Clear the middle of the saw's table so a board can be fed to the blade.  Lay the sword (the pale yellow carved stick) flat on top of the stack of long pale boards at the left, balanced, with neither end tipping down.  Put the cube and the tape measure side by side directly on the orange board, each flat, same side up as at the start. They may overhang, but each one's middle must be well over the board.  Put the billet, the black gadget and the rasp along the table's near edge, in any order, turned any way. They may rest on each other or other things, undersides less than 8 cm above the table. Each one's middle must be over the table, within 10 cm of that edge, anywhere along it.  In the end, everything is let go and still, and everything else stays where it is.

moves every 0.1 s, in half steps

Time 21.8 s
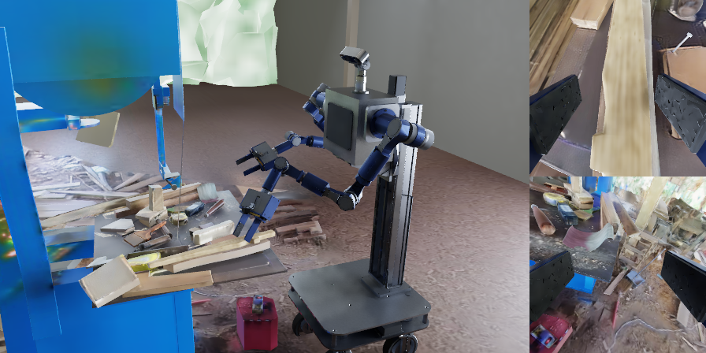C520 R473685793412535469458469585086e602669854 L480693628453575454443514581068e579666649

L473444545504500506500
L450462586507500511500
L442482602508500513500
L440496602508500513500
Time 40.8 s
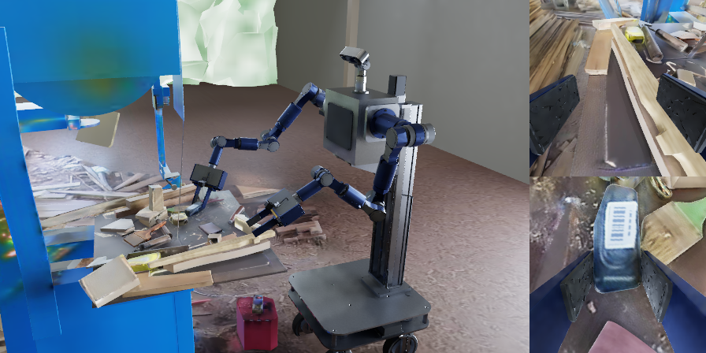C520 R428709730468581451410491544043e511658807 L491679613417550476472500596072e609681657

R500500500500500500460
R500502500500500500460
R500500500500500500460
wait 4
R504466501500498500490
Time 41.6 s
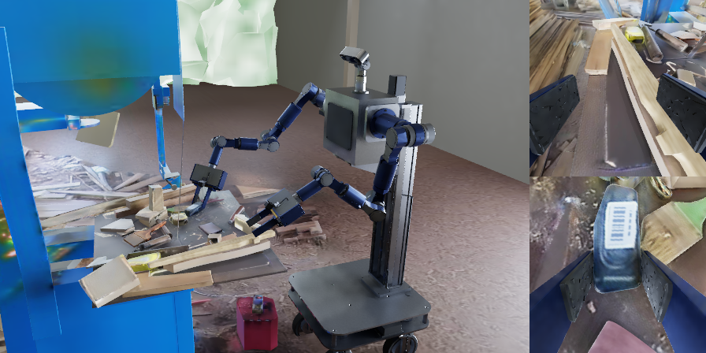C520 R428708730469582451410492543043e511658808 L491679613417550476472500596072e609681657

R508430503500496500490
R544442514500476500490
R580468525500456500490
R593490532500450500490
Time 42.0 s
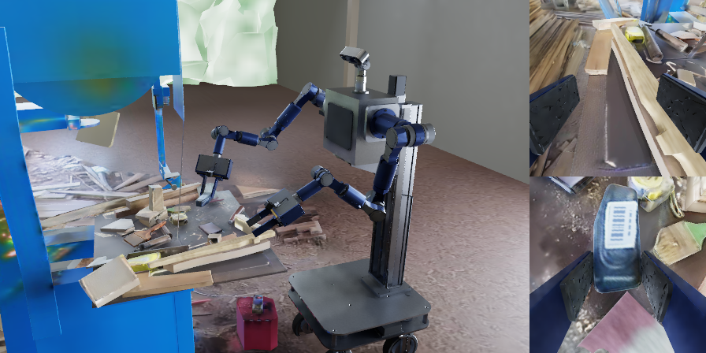C520 R440698733481582446403491522043e510658814 L491679613417550476472500596072e609681657

R593498532500450500490
R590504533500452500490
R585506529500454500490
R561528520501470498490
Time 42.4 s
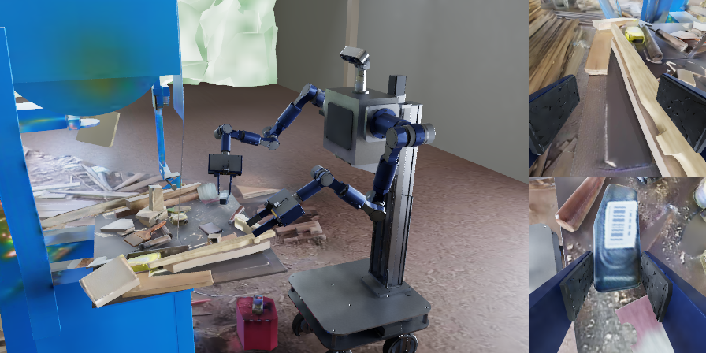C520 R458699739500582442401491488043e513660823 L491679613417550476472500596072e609681657

R534548512500484500490
R517548506500492500490
R504538501
R500518500
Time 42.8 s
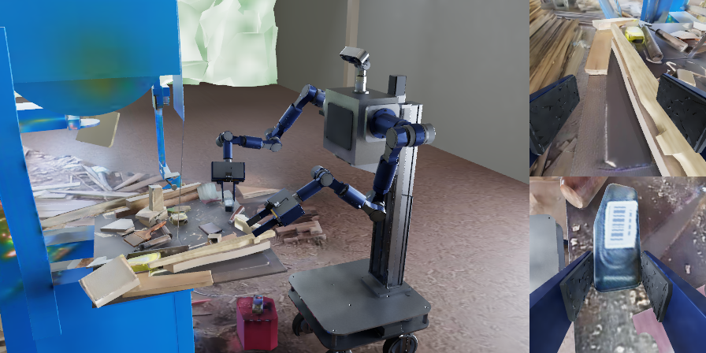C520 R461708741503582443402491483043e515663825 L491679613417550476472500596072e609681657

hold
hold
hold
R500500500500500500517
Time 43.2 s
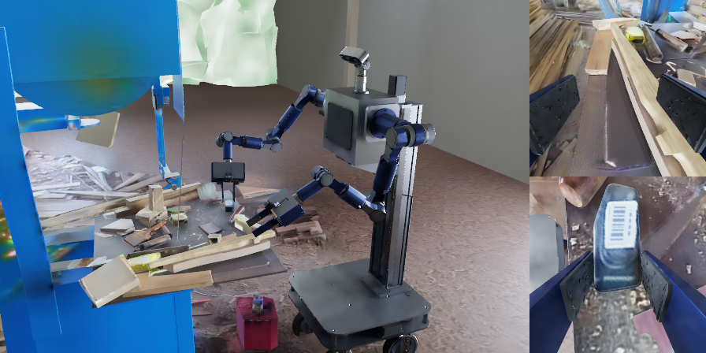C520 R461708741503582443402491483045e515663825 L491679613417550476472500596072e609681657

R500500500500500500517
R500500500500500500512
hold
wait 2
R497464497498502499500
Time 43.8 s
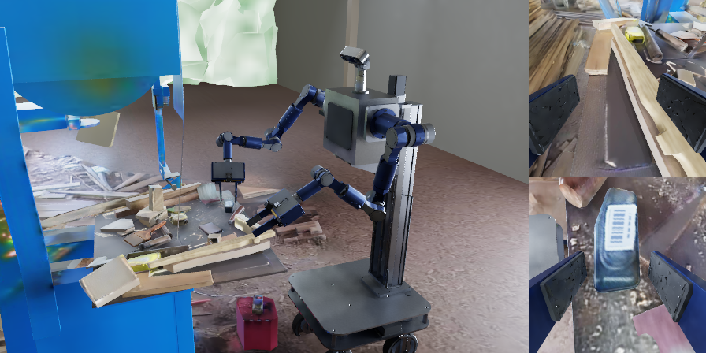C520 R461707741503582442402492483060e515663824 L491679613417550476472500596072e609681657

R494428494497504501500
R468442471492524504525
R447472453486542503525
R443492445483546505508
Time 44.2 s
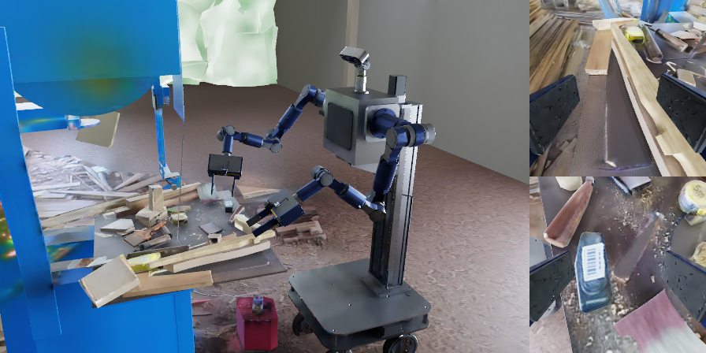C520 R453697734488577437401489505085e516664821 L491679613417550476472500596072e609681657

R441500445483548506500
R444504443483548505500
R443504445483546505500
R441504445483546505500
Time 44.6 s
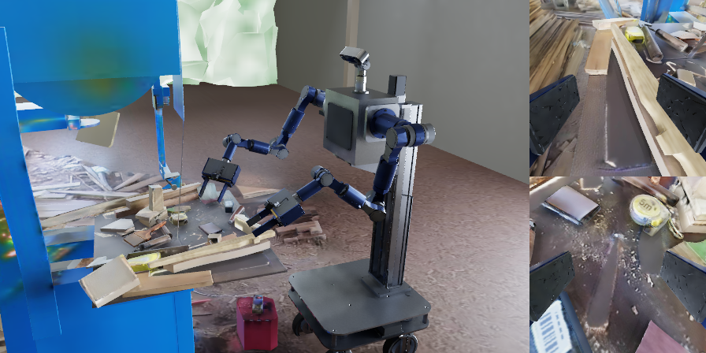C520 R440697722462568437410489542085e524669810 L491679613417550476472500596072e609681657

R443504445483546505500
R444504443483548505500
R445504446483546505500
R445502446483546505500
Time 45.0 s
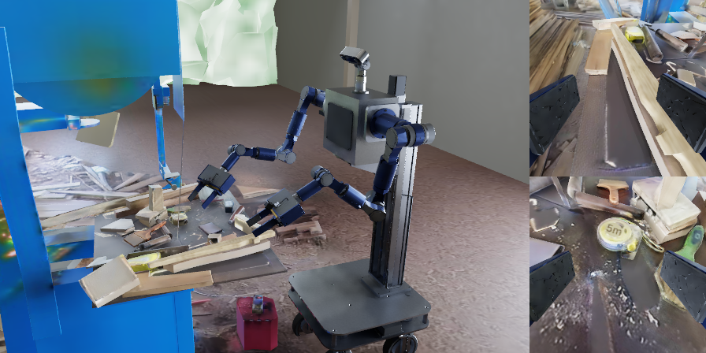C520 R427699711438559448432493573085e532669792 L491679613417550476472500596072e609681657

R444502443483548505500
R446504444485546505500
R447500440483544505500
R460498451488534504500
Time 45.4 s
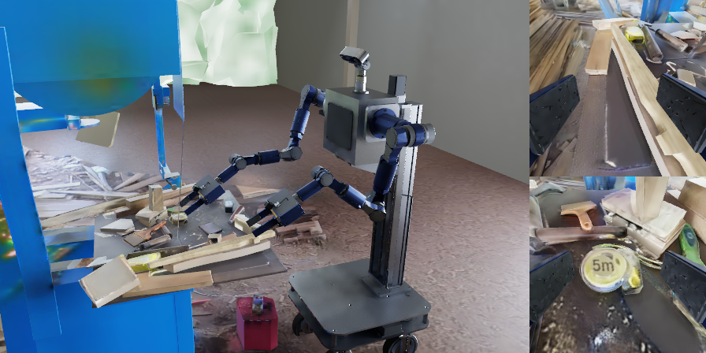C520 R415700701422551466461502592085e536658769 L491679613417550476472500596072e609681657

R473496463492524504500
R486496480496512501500
R500494489
hold
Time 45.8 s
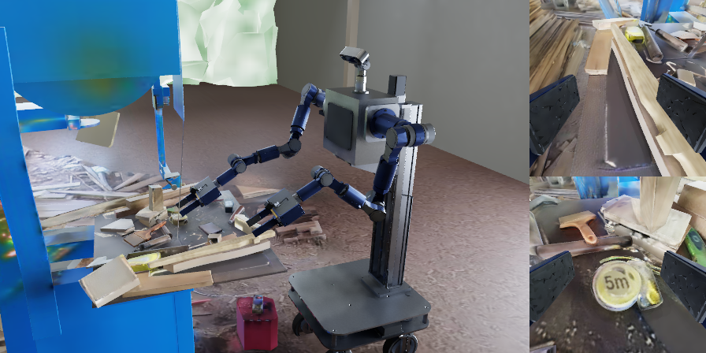C520 R413699697419550470468504595085e535649761 L491679613417550476472500596072e609681657

hold
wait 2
R497508503506488502500
R492514505509476505500
R493522508504486501500
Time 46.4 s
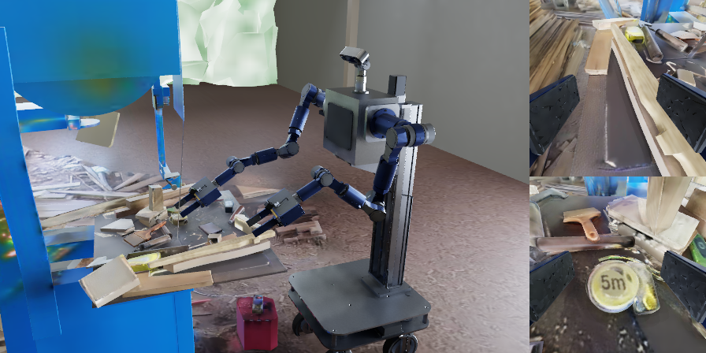C520 R412701698421550464459500591085e532653766 L491679613417550476472500596072e609681657

R498522506
R502522501
R500520500
R500520500
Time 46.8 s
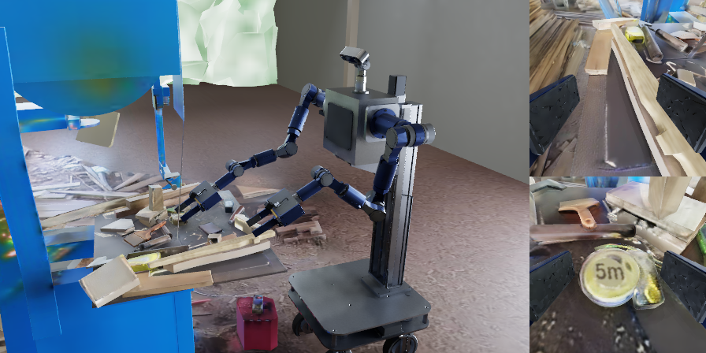C520 R412706698421550464458500591085e531654767 L491679613417550476472500596072e609681657

R498516499
R498512499
R500510500
R500506500
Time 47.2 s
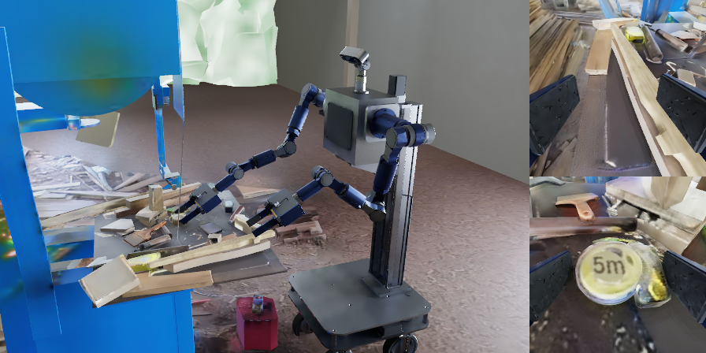C520 R412708698421550464458500591085e530653767 L491679613417550476472500596072e609681657

hold
hold
hold
hold
R500500500500500500460
